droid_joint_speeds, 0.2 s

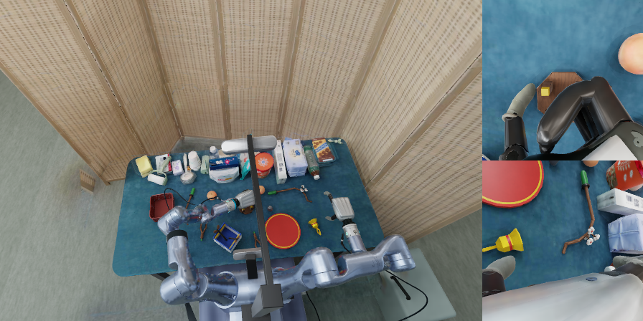R joints 5 -66 3 -93 -86 82 -5, 328 -401 174, 44 45 -78, 87 -2 49, 105, tips -13 65 141, -17 159 142, -32 80 99, -43 85 79, -59 88 69. L joints -73 -98 -2 -62 91 35 38, 450 -13 35, 18 4 -98, 19 -98 0, 75, tips 18 79 135, 31 146 145, 27 81 76, 46 85 70, 60 86 57. Camera -117 35 1324, 54 -3 -84, -8 -100 -2

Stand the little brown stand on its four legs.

[0.00, 0.00, 0.00, 0.00, 0.00, 0.00, 0.00, 0.00, 0.000, 0.000, 0.000, 0.000, 0.000, 0.000, 0.000, 0.000, 0.000, 0.000, 0.000, 0.000, 0.000, 0.000, 0.000, 0.00, -0.01, 0.00, 0.01, 0.01, 0.00, -0.01, 0.30, 0.000, 0.000, 0.000, 0.000, 0.000, 0.000, 0.000, 0.000, 0.000, 0.000, 0.000, 0.000, 0.000, 0.000, 0.000]
